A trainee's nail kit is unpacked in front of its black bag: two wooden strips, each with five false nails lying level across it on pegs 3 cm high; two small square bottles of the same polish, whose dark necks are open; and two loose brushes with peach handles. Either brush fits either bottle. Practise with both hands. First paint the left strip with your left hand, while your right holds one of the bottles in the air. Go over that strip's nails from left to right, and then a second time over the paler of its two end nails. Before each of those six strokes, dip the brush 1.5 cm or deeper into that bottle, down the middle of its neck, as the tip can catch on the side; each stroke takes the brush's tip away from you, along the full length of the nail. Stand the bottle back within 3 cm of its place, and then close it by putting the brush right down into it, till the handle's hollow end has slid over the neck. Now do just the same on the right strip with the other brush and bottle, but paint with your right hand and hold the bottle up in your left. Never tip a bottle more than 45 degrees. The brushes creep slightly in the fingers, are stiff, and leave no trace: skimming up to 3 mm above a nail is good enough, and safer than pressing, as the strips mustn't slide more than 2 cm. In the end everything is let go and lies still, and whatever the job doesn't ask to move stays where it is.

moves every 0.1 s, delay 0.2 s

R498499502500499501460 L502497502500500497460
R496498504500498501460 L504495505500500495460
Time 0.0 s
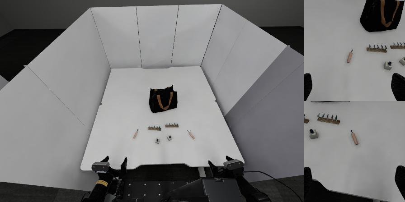C551 R593685291484558580598500520100 L454677294517548586598488488100

R492497512500496502467 L510493514495498485460
R488496519500495503486 L516491522492496477470
R481494530500493504495 L521491532488492467483
R476492538500491506500 L524490537485489461494
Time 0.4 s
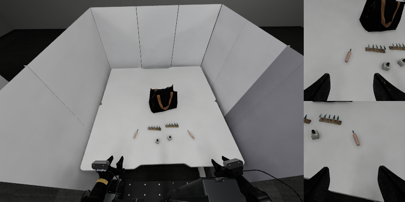C551 R591685293481559579597501523053 L456677296519551584597477492042

R470492544501490507500 L524492541483485458500
R466494547501490508500 L523494543482483458500
R464499548501492508500 L521499544481481459500
R462503547501493507500 L518502544481479461500
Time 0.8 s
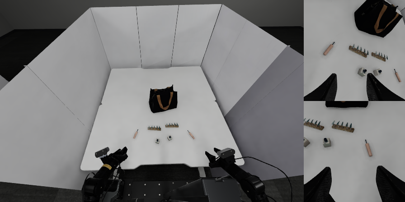C551 R582683306468558575594509533053 L463677308531557576578439514036

R461509544501494507500 L516507544480477462500
R461513542501496506500 L514510544480476463500
R463520539501497505500 L512514544479474465500
R463523537501498505500 L510518544479473466500
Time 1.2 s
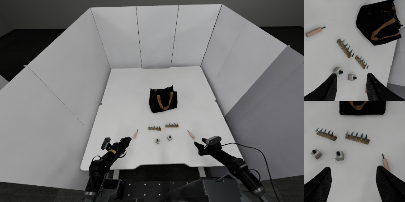C551 R570686320458556572590515540053 L468681321536561570541422547036

R464529533501499503500 L508523543479470468500
R465533530 L507527542479470470500
R467538524503500499500 L504532539478468471500
R470542521504501497500 L502536538478467472500
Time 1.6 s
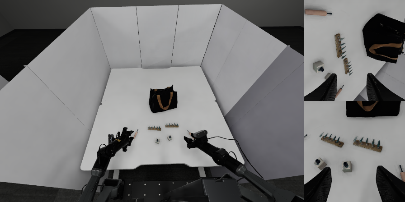C551 R557696331455556570589520542053 L471690334537566565495431572036

R474545516506501495500 L500541534478465475500
R477546512507501494500 L498544532479464476500
R481544507508500493500 L496549528479462478500
R485541503508499492500 L494553524479462480500
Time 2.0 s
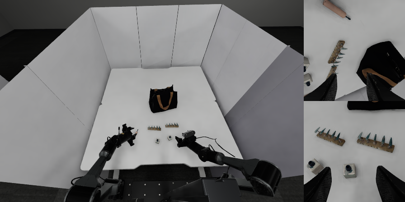C551 R547712336458556571590514542053 L470705344532574559450460577036

R487532505508500494500 L491553519481462483500
R487524507508500496500 L490551515482463486500
R490517511506500498500 L492545510485473491500
R492513515505500500500 L496539507487481494500
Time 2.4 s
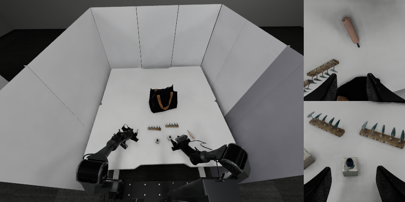C551 R543726337462555574590503544053 L467723350523582552418488555036

R495508511 L499528503492491498500
R497505507502500500500 L500519501495495499500
R498501504 L501509502497498499500
R498500504 L502504502
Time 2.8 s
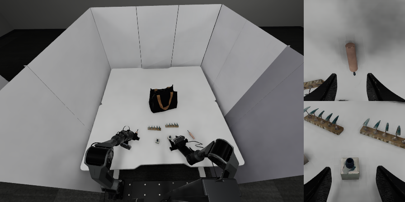C551 R541730339463553576590501544053 L466733351519587545409497542036

R499499503 L502502502
R499499503 L502502501
R499499503 L502502501
R499499503 L502502501
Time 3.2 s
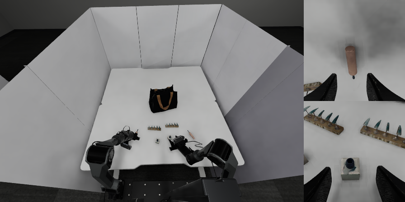C551 R541730340463553576590501544053 L466734351519587545409498542036

R499499503 L502502501
R500499502
hold
hold
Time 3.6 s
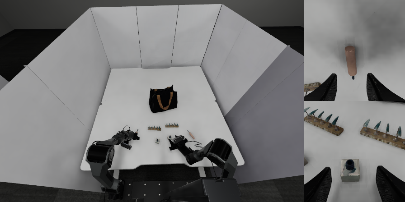C551 R541730340463552577590501543053 L466734351519587545409498542036

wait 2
R498503501 L500502499
R496505503 L500504499499500501500
R493513508 L499512498497500501500
R490518512 L497518498495499501500
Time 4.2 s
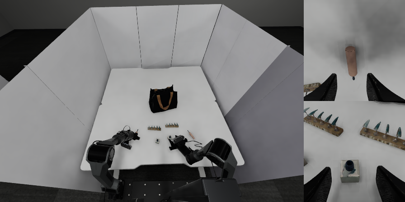C551 R540730341463552577590500544053 L466735351519588544409498542036

R490522513500499501500 L497520498495499501500
R491522512 L496518499495499501500
R494515508 L496512500497499501500
R495509505 L496507501
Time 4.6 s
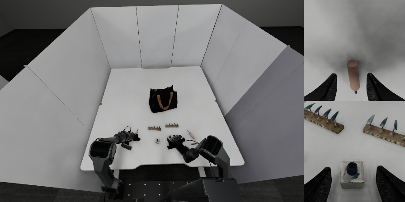C551 R537738345462552576589500545053 L466741350518590539410500543036

R497503503 L498503501
L499501501
L498500501
L498500501
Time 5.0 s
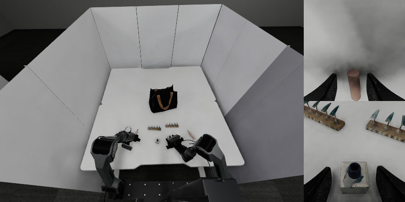C551 R536740346462552576589500545053 L466743350518591537410500543036

L498500501
L498500501
L498500501
hold
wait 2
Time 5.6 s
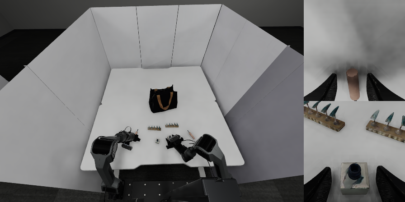C551 R536740346462552576589500545053 L466743350517591538409500542036

hold
hold
R500500500500500500460 L500500499499499499464
R501500500500500500460 L500500499499499499464
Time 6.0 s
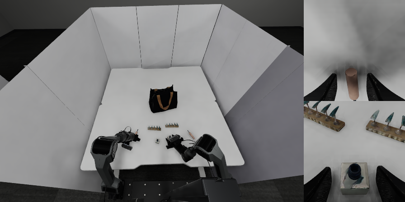C551 R536740346462552576589501545053 L466743350517591538409500542036

R500500500500500500462 L500500499499500500479
R500500499500500500474 L500500499500500500488
R500500499500500500474 L500500500500500500488
R500500499500500500473 L500500499500500499488
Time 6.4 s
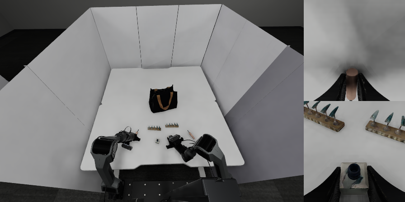C551 R536740346462552576589501545027 L466743350517591538409500541013

R501497499499500499490 L500495497
R502494499 L499491495502500500490
R502488496498500498490 L499481497505502501490
R502482494 L500473499509505502490
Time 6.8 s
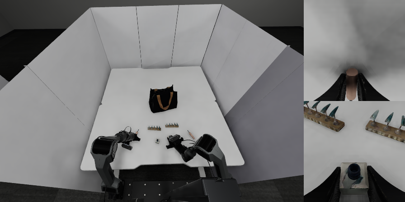C551 R536740346462553576589501545027 L466742350517591538409500541013

R502476496 L501475510511513507490
R503473499499500499490 L501481518512520513490
R496477503500497501490 L502482528516528520490
R490483506500495503490 L503479536520533524490
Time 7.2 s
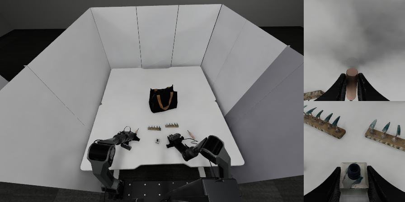C551 R536732346461553576589501545027 L466736351517589543414492550013

R482486512502492506490 L506476540522536527490
R475484516503489508490 L508476540522537528490
R471480519504486509490 L513474540522537528490
R471481520504484509490 L517472539523537528490
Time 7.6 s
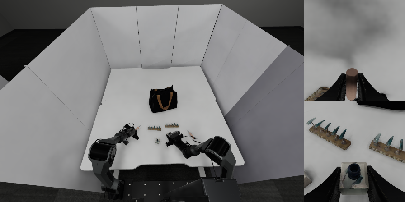C551 R531727349453549573586505551027 L467730362513582555444460573013

R474482518504483507490 L522469538524537528490
R477483517504483506490 L525467537525537527490
R482485515504482504490 L530465534526538527490
R486487514503483502490 L534464531527537526490
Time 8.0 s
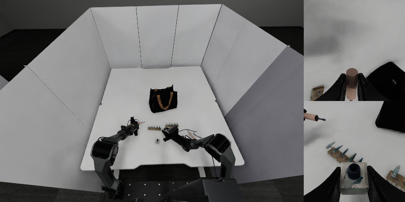C551 R522721356436540566574510566027 L473723373516572567492433574013

R492491513503483500490 L540464527527537525490
R496493513503483499490 L543463524527537525490
R502498512502484496490 L546463519528537525490
R505502512502484495490 L548463514529537524490
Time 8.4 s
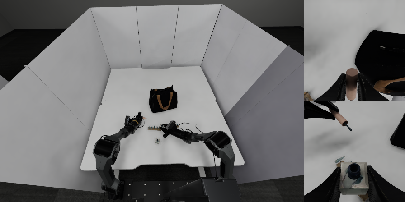C551 R519717361423536554560509579027 L483714381527560575539421548013

R511508511501485492490 L551465508529537524490
R516513512500486491490 L552466504529537524490
R521518511499488489490 L554469498530537523490
R524522511499489488490 L553471494530538523490
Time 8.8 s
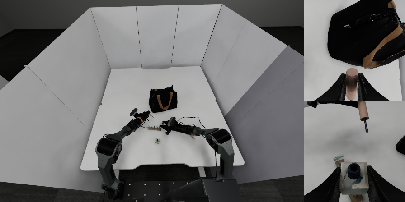C551 R521718365417540540545505589027 L498705385544548576571429504013

R523521509499492489490 L553475488530538522490
R521519508499494491490 L551477484529538522490
R514512506499497494490 L550481478529538522490
R509507505500498496490 L548485475529538521490
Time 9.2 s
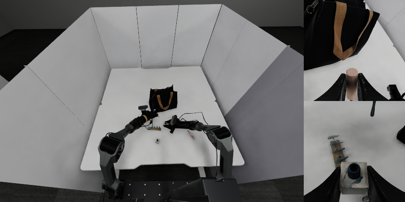C551 R529725368418550530535502594027 L514699383563541566577455454013

R504502504 L541490474527535519490
R502500503 L535493474524532517490
R501499503 L525502478516523512490
R501499503 L519510481510515507490
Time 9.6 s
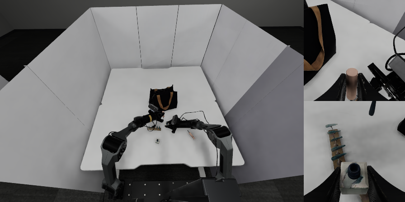C551 R530727368419552527533501595027 L527697375577541550558489419013

R501499504 L513508489505507502490
R501499503 L510504494503503499490
R501499503 L507499497502501498490
R501499502 L505497498
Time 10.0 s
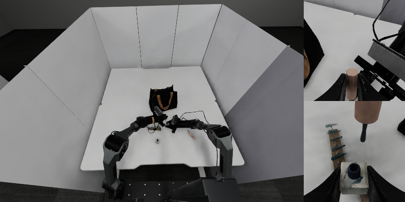C551 R530727368419552527533501595027 L531700371579543544548500412013

R501499502 L503497498
R501499502 L503498498
L503498498
L502498498
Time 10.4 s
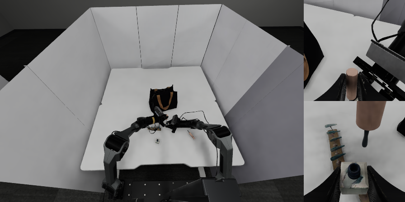C551 R531727369419552528533501594027 L532700371580542544548501412013

L502499498
L501499498
hold
hold
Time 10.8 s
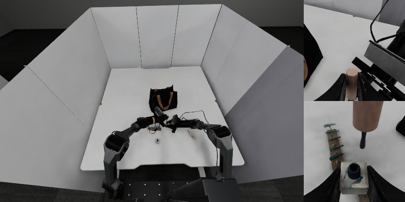C551 R531727369420552528533501594027 L532700371580541544548500412013

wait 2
L501501499
L501502498
L502506497
L502511495
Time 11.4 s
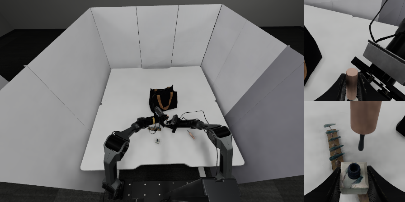C551 R531727369420552528533501594027 L532700370580541544548500412013

L502511496
L502511497
L501506499
L501503500
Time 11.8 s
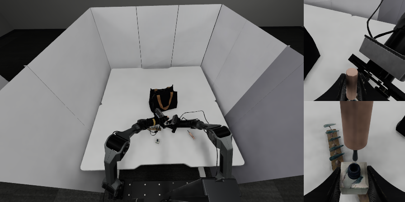C551 R531727369420552528533501594027 L533703369580541544548501412013

hold
hold
hold
hold
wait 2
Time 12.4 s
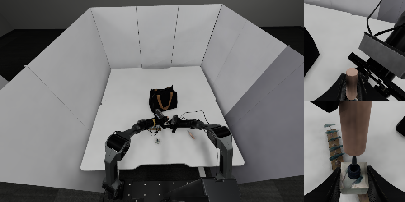C551 R531727369420552528533501594027 L533704369580541544548500412013

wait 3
L500500500
L500501500
L500506500
L500510500
L500514500
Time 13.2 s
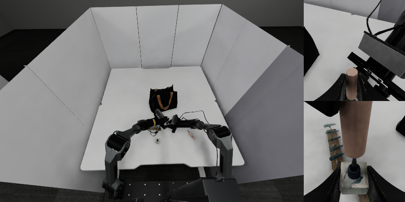C551 R531727369420552528533501594027 L533704369580541544548501412013

L499516499
L499513499
L499510499
L499505499
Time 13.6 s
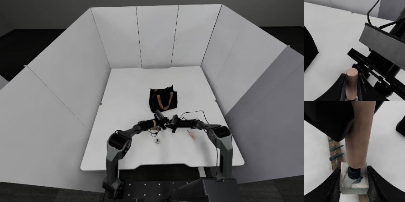C551 R531727369420552528533501594027 L533708369580541544547501412013

L499503499
L499502499
L499502499
L499502499
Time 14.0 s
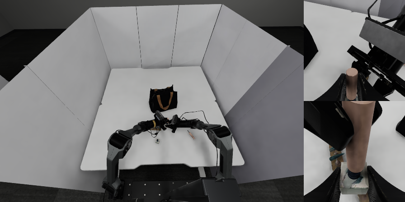C551 R531727369420552528533501594027 L533709369580541544547501412013

L499502499
L499502499
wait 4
L499491502
L498481505502499500490
L498471505
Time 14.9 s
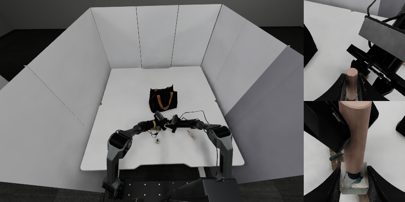C551 R531727369420552528533501594027 L533710369580541543547500412013

L498463505503499500490
L491470503
L484481500
L465490496
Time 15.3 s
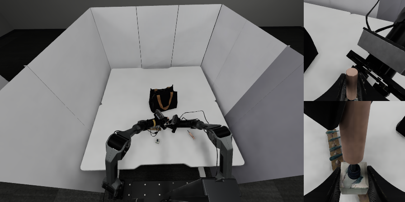C551 R531727369419552528533501594027 L533703368581540543547500411013

L449495491
L439500487
L435504485502501501490
L435521484501502501490
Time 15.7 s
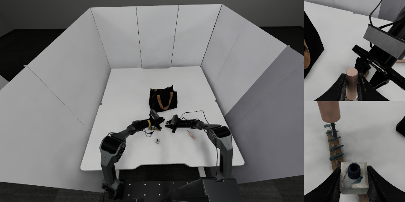C551 R531727369419552528533501594027 L519703366580541544549499413013

L437537484500502501490
L451540487501501499490
L464539491502500499490
L484526499
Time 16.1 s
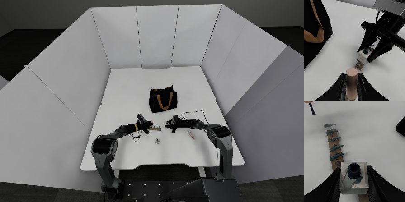C551 R531727369419552528533501594027 L498712361580541544549498413013

L496514508502501501490
L503506509
L504503509501501500490
L503502506
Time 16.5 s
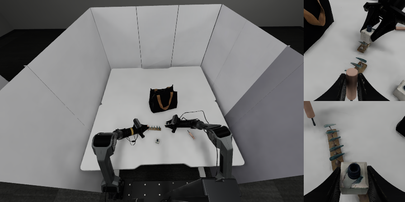C551 R531727369419552528533501594027 L494720361580541543548499412013

L501500504
L501498504
L501498504
L501497504
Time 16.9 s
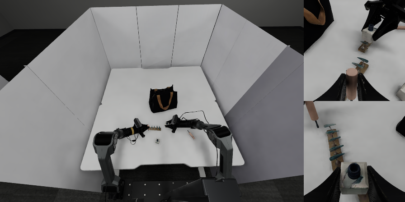C551 R531727369419552528533501594027 L495721361581541543547499412013

L501498503
L501498502
hold
hold
hold
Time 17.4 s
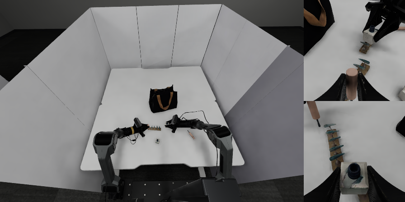C551 R531727369419552528533501594027 L495720362581540543547500412013

hold
L500500501
L500500503
L501499506
L501500508
L501500509
